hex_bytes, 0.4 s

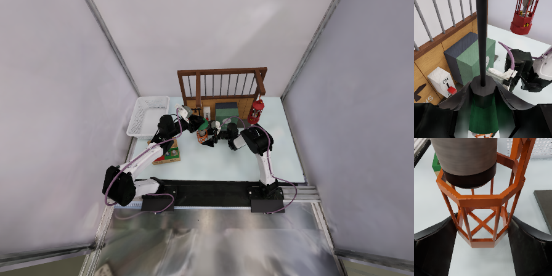R -42 873 505, -100 0 0, 0 3 100, 64. L -48 660 499, 82 0 57, 57 0 -82, 30. Camera 961, -2 86 50, 100 2 0

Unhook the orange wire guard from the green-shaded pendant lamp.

6D48097D27EA7A27FBB95800800800800800800FFF
